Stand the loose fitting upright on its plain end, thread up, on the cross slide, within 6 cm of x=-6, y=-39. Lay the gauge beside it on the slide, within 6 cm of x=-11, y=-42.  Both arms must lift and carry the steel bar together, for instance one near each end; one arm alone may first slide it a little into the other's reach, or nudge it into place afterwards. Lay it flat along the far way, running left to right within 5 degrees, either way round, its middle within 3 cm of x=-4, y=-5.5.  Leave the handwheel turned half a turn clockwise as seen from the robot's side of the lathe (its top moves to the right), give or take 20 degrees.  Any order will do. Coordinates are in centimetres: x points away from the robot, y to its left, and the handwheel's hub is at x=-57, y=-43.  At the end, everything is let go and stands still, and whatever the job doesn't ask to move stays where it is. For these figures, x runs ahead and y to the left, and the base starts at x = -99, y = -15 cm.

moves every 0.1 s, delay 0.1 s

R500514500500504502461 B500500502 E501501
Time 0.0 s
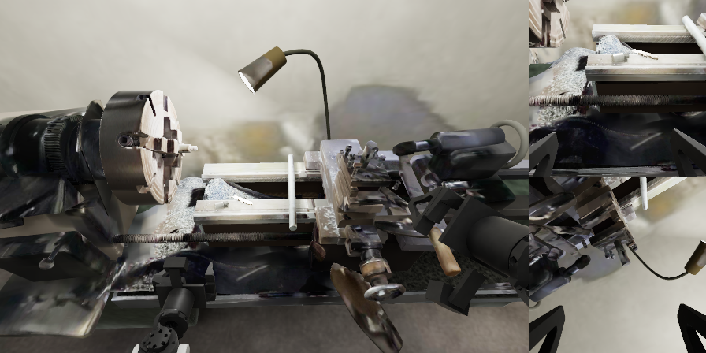C547 R568588311497562578412461527089e657609233 L456660322500539592600498501090e462646164 E500547

R500528501499508504461
R497551498497513506475e492517480
R498561500497517508500e487523476
R500564500497518508500
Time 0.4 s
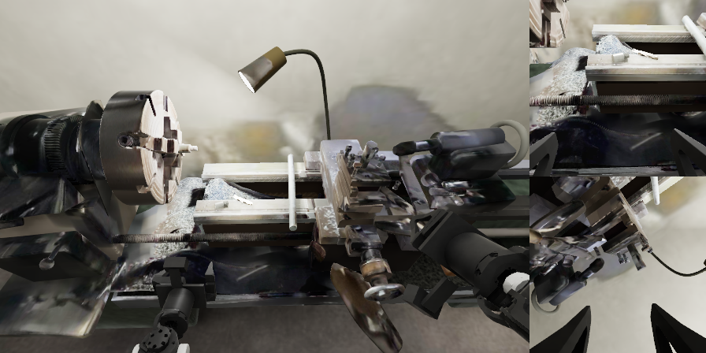C547 R569601312506561579419457539048e654615227 L456660322500539592600498501090e462646164 E500547

R500564501498518508500
R497568499497518509500
R498567499497518509500
R498567499497518509500
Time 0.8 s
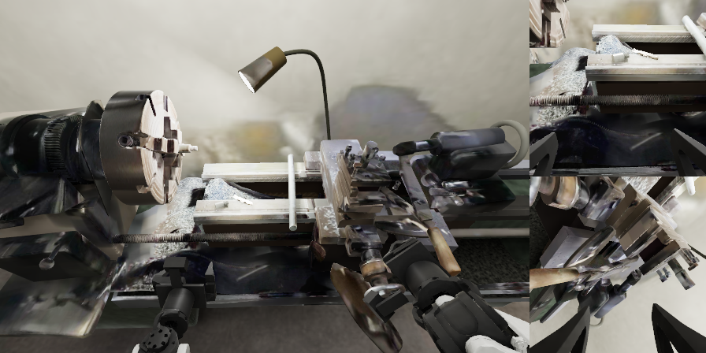C547 R570626313520564575437450559049e645626216 L456660322500539592600498501090e462646164 E500547

R498566499498519508500
R498561499498517508500e460529471
R497556499497515508500e460527473
R497544497497512506500
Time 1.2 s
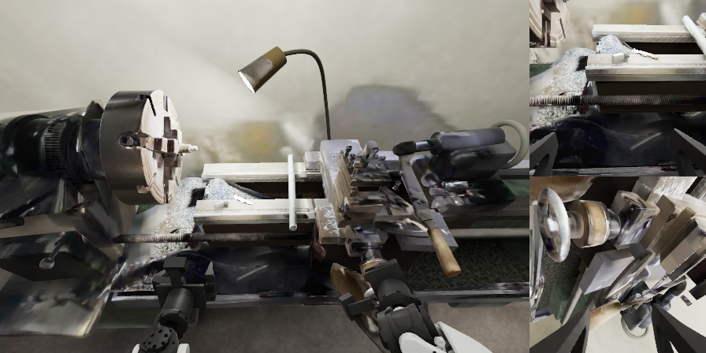C547 R570648313530567568456446572049e633636207 L456660322500539592600498501090e462646164 E500547

R497533498499509504500
R498515501500505502500
R500505500e491504494
Re494502495
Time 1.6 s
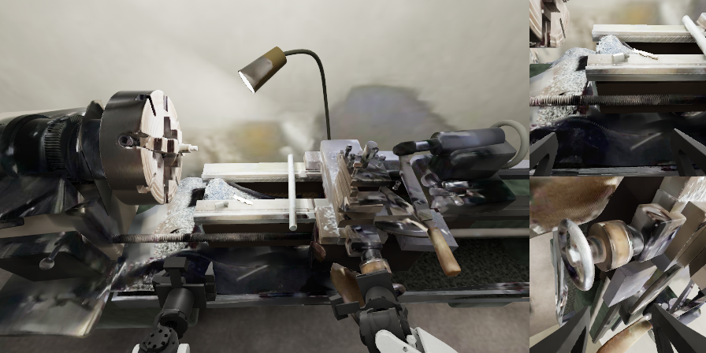C547 R569661313534570563470445578049e624642201 L456660322500539592600498501090e462646164 E500547

R498501499
R497501499
hold
hold
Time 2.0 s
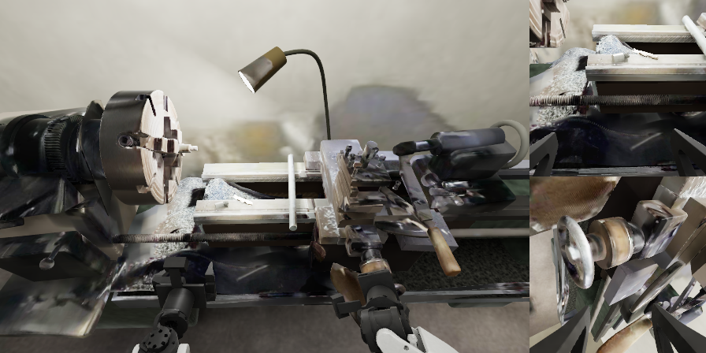C547 R570661313535570562471445578049e622643201 L456660322500539592600498501090e462646164 E500547

hold
R500512502499501494500
R502525504498502487500
R503544508495503478500
R505550513495504472500e457520509
R508542512496504480500e464516503
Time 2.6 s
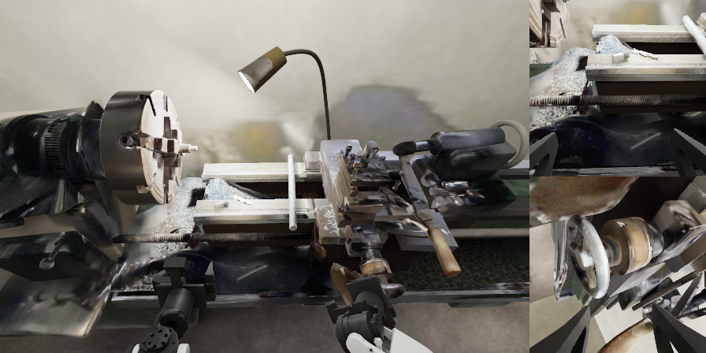C547 R571673314552561560460456580049e617645202 L456660322500539592600498501090e462646164 E500547

R510532508498503488500e477509500
R510519505499501494500
R512510504500500496500
R507504502500500498492
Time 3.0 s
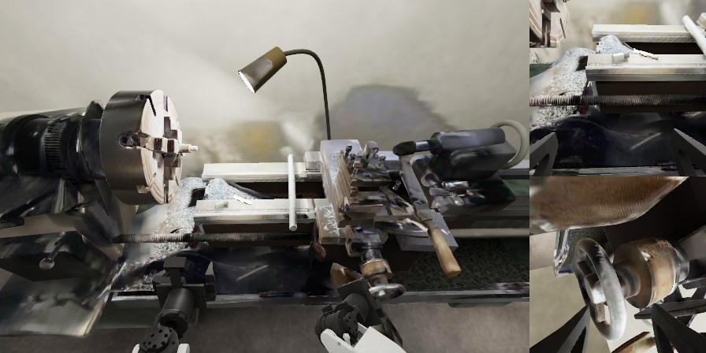C547 R573684317563554556456465583049e608650203 L456660322500539592600498501090e462646164 E500547

R504500502500500499492
R503499501500501500485
R503500501501501500485
R502500501501500500485
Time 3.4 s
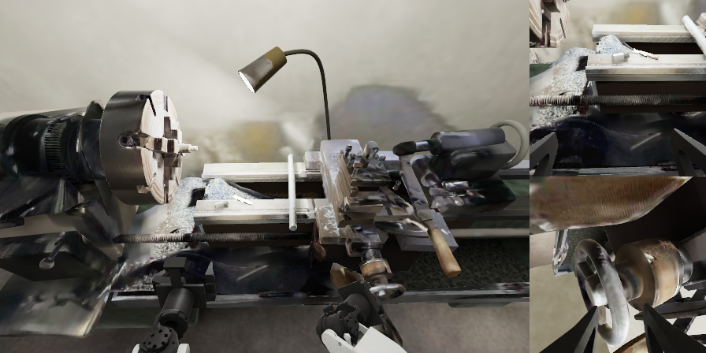C547 R574685317563553556456466583036e608649203 L456660322500539592600498501090e462646164 E500547

R502500501500500500485
R502499501500500500486
R502499502501500500487
R502498502501500500492
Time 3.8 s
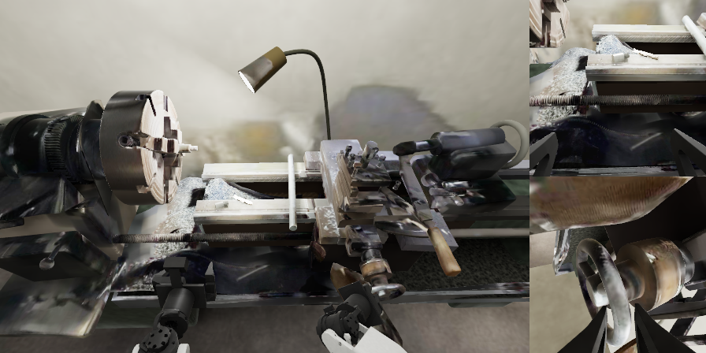C547 R575685317564553556456466583022e608649203 L456660322500539592600498501090e462646164 E500547

R501498502500500500492
R503497502500500507492
R505496502500500514490
R508494502501500524490
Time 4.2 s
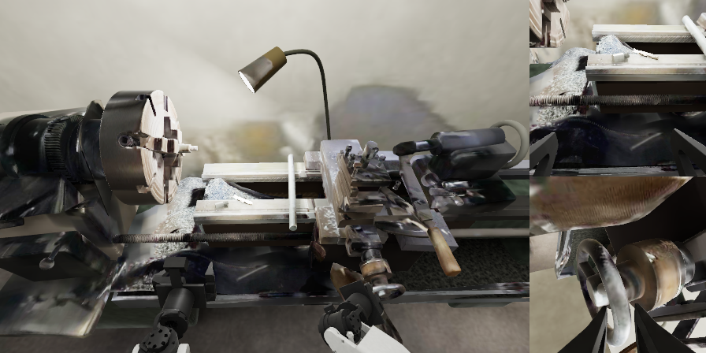C547 R575685317560558555458464584021e610649202 L456660322500539592600498501090e462646164 E500547

R510493502501499529490e521488481
R511494502501500531490e521487478
R512496501502500530490
R513499501501500530490
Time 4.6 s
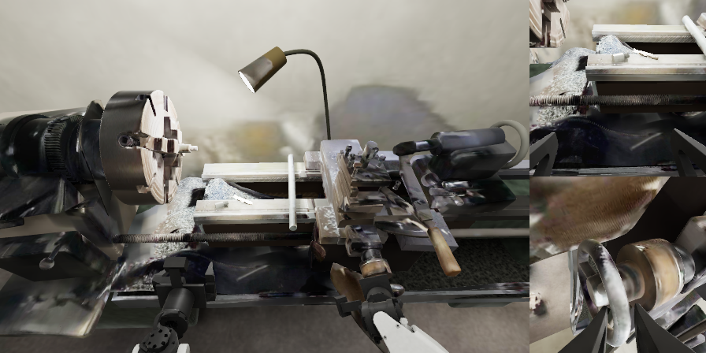C547 R578682317531578554477451584021e617645195 L456660322500539592600498501090e462646164 E500547

R513500502501500531490
R515502501501500531490
R515505500501501531490
R515507501501502531490
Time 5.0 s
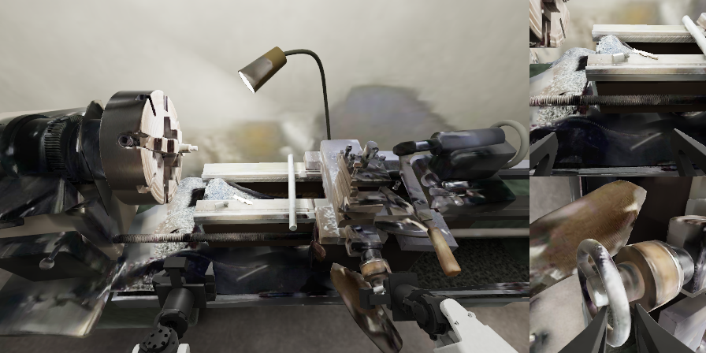C547 R582680317493585553499447585021e621641186 L456660322500539592600498501090e462646164 E500547

R514509500500502530490
R513510501500502530490
R514511501500502530490
R512513502499503531490
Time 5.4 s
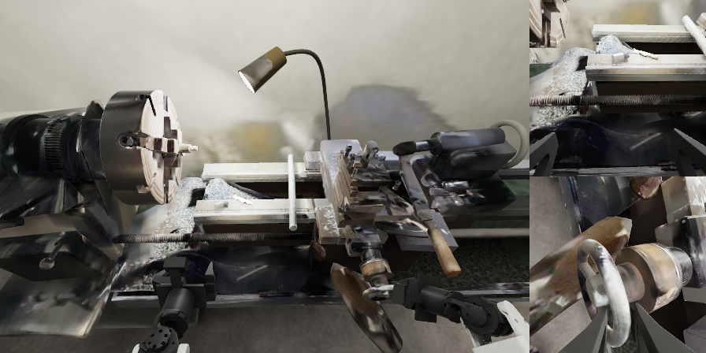C547 R587680317456573552522452585021e616641181 L456660322500539592600498501090e462646164 E500547

R511515502498503530490
R510516501498502530490
R509517501497502531490
R507518501497502531490
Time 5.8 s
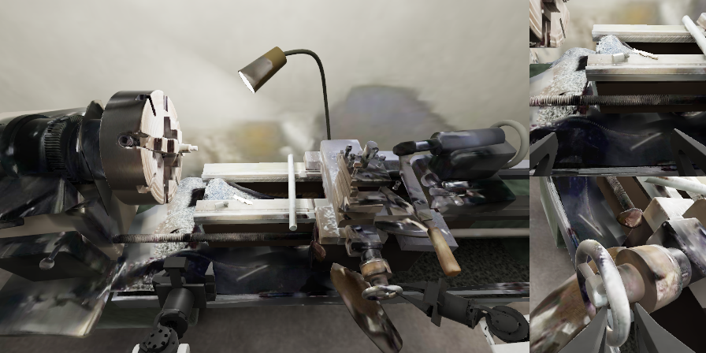C547 R591683318429547552541467585021e611644183 L456660322500539592600498501090e462646164 E500547

R505519501497502531490
R503519501497501531490
R501519502497501531490
R499519502497501531490
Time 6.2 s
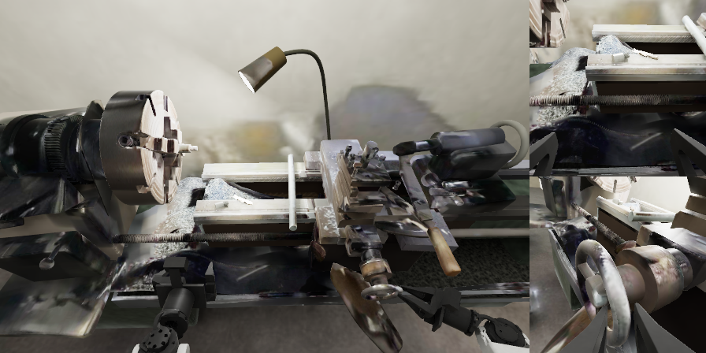C547 R593687318415511552551489585021e606649191 L456660322500539592600498501090e462646164 E500547

R497519502497501531490
R495518502497500531490
R493518502497500531490e486506533
R491516502497500528490e490504530
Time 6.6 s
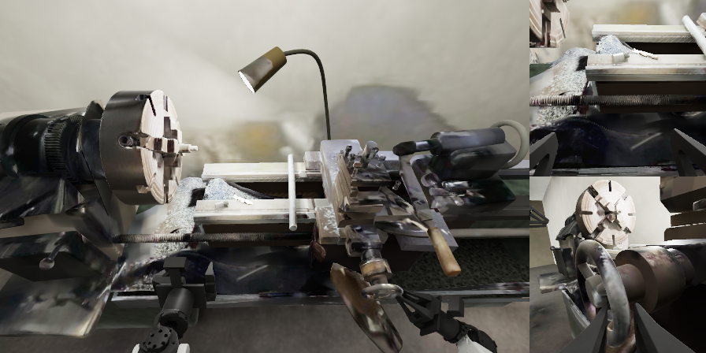C547 R594691318419473552550514585021e598653204 L456660322500539592600498501090e462646164 E500547

R491515502497499525490
R490512502498498519490
R490511501498499515490
R492507501498499506490
